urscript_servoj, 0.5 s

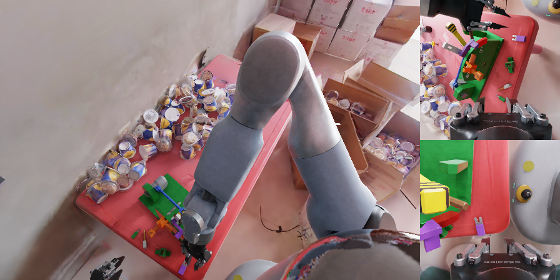R joints -105 -78 58 129 -79 10 7, 269 -16 77, -4 32 -95, -100 2 4, 24. L joints -51 -19 81 -120 0 -22 43, 410 101 199, 21 -60 -77, -27 72 -64, 37. Camera 149 61 906, 34 -50 -80, -82 -57 0
servoj([-1.8273, -1.3613, 1.0100, 2.2455, -1.3785, 0.1810, 0.1255]) # right
rq_move(196) # right
servoj([-0.8846, -0.3331, 1.4208, -2.0873, -0.0035, -0.3894, 0.7425]) # left
rq_move(163) # left

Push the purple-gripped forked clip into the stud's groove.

servoj([-2.0143, -1.3725, 1.1115, 2.0887, -1.5893, 0.3154, 0.1518]) # right
servoj([-0.8824, -0.3331, 1.4182, -2.0856, -0.0017, -0.3894, 0.7425]) # left
rq_move(161) # left
